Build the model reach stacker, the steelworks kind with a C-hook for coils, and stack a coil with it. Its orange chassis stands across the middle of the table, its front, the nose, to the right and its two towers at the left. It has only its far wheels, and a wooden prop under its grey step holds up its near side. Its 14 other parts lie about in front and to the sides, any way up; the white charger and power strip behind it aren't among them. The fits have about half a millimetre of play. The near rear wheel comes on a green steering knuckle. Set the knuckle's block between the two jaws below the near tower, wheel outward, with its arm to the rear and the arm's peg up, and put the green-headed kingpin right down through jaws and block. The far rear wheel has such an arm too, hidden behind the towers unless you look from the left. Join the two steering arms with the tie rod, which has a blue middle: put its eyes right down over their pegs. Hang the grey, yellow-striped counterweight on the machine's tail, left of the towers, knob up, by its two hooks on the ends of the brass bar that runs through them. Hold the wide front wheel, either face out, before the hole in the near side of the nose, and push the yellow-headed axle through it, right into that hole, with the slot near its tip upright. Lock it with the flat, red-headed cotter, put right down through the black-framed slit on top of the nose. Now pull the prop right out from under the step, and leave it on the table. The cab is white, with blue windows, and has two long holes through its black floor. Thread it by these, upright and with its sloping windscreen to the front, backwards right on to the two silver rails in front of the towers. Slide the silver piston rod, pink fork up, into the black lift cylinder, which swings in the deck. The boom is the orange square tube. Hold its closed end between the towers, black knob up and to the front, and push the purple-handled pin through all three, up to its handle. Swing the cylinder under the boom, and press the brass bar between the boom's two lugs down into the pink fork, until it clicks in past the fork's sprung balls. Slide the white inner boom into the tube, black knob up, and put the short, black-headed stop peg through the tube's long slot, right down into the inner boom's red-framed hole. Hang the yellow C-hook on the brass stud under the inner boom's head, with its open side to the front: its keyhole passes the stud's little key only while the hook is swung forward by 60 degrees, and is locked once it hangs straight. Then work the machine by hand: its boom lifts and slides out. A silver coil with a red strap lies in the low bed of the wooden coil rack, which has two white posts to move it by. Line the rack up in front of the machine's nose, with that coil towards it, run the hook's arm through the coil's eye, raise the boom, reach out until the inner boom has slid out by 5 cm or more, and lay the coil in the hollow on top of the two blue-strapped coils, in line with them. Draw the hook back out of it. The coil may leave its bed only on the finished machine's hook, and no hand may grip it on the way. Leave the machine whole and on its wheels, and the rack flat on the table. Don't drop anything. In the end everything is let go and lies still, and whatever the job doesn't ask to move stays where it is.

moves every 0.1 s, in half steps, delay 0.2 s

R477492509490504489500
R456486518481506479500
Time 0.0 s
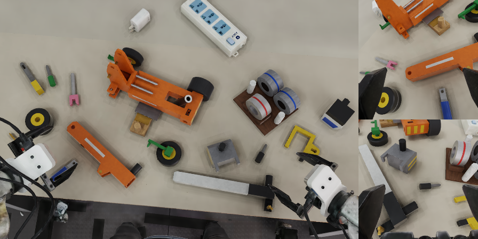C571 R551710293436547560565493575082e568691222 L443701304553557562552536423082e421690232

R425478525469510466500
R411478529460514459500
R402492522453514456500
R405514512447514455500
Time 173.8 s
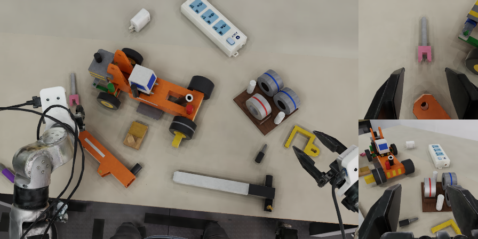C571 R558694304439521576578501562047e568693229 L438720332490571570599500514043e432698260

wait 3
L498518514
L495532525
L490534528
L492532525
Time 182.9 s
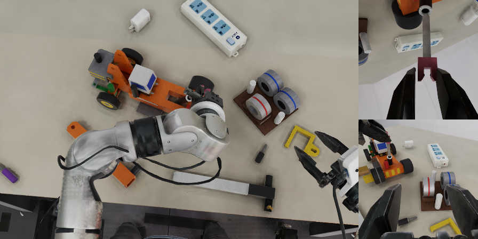C571 R558694304439521577579501562047e568693228 L510697331503564577416460536019e467660289

L492514503
L492516503
L496514501
L496512501
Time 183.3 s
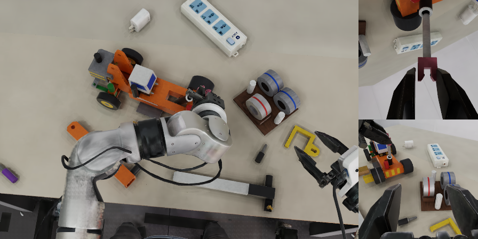C571 R558694304439521577579501562047e568693228 L510698331501563578416458535019e468660289

L496512501
L496512501
L496512501
L496512501
L496510499
L496510499
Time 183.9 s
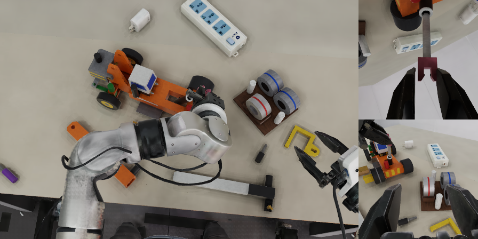C571 R558694304439521577579501562047e568693228 L510698331501562578416458535020e468661289

L496510499
L496510499
L496508499
hold
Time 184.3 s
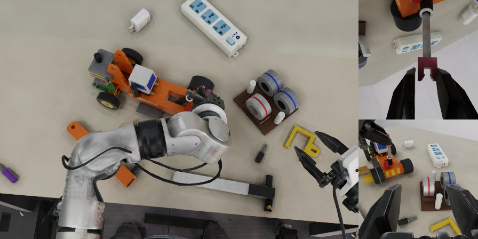C571 R558694304439521577579501562047e568693228 L510699331501563578417457535020e468661289

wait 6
L494512503500502498490
L489526506
L487538506502504498490
L487538506
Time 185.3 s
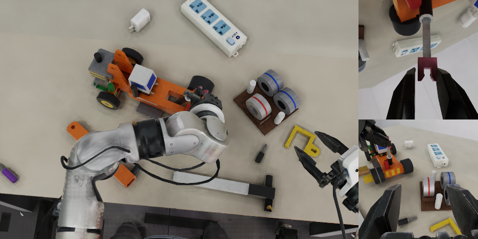C571 R558694304439521577579501562047e568693228 L509700332500563577416458535020e467662289

L489528506
L492524503502502500490
L492520503
L493520505504502497490
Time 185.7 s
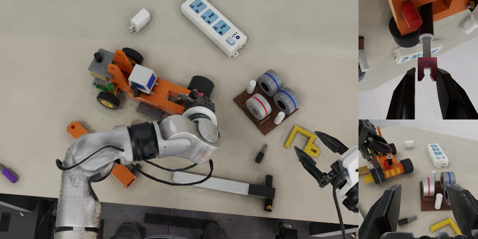C571 R558694304439521577579501562047e568693228 L506706332502563578416458536020e464665289

L493518505
L494514503
L496512503
L496514503
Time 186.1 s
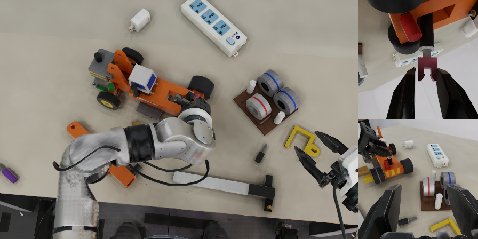C571 R558694304439521577579501562047e568693228 L505709333503563578416459536020e462667289

L496512503
L498508502
L498506502
L498504502
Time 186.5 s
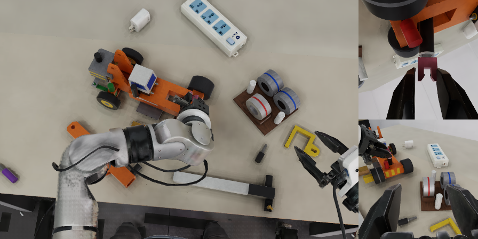C571 R558694304439521577579501562047e568693228 L505710333503562578416459536020e462668289

L500504500
L500504500
hold
hold
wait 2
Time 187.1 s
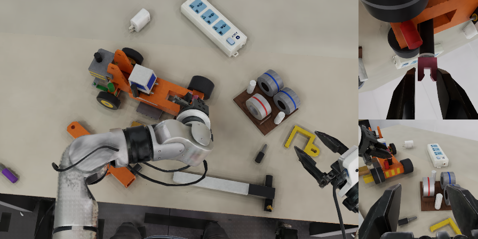C571 R558694304439521577579501562047e568693228 L505711333503562579416459536020e462668289

hold
L492498503492500487490
L485492506484500476490
L480492505481502466490
L479492505481500464490
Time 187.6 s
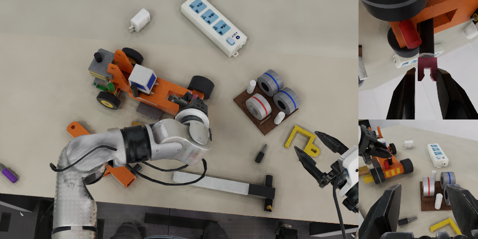C571 R558694304439521577579501562047e568693228 L504710334506563577415463537020e460668289

L475494508482500462490
L479496505482502462490
L479496507482500462490
L479498507483500464490
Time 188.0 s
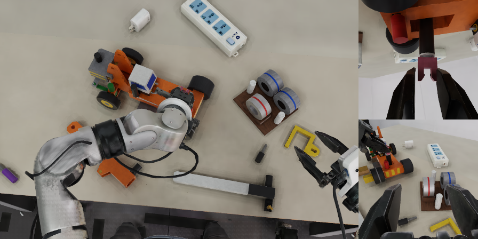C571 R558694304439521577579501562047e568693228 L500709335521567571409486540020e450667288

L486498504487500478490
L486498504489500479490
L486500504489500479490
L486500504486500476490
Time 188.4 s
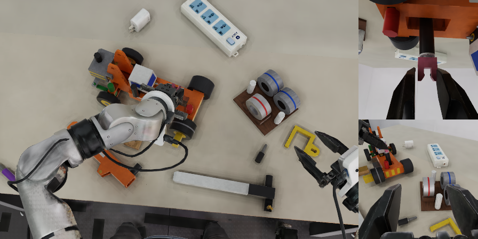C571 R558694304439521577579501562047e568693228 L497709337534568565409506541020e443668285

L486500504487500478490
L486502504489500477490
L486502502489500477490
L488500502489498481490
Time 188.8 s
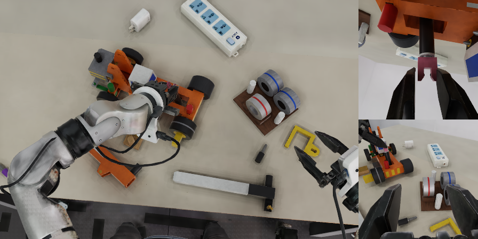C571 R558694304439521577579501562047e568693228 L494709338543566561411521540020e440668284

L494500501492498489490
L498498498495498495490
hold
hold
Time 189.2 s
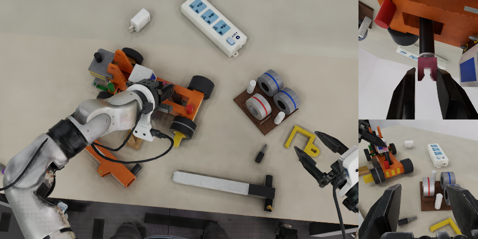C571 R558694304439521577579501562047e568693228 L493710338549565559413530539020e438669283

hold
hold
hold
hold
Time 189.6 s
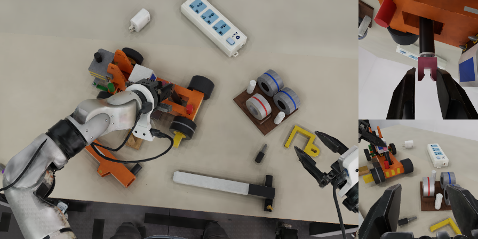C571 R558694304439521577579501562047e568693228 L493710339549565559413531538020e438669283

hold
hold
L500502500500502502514
L500502500500502502512
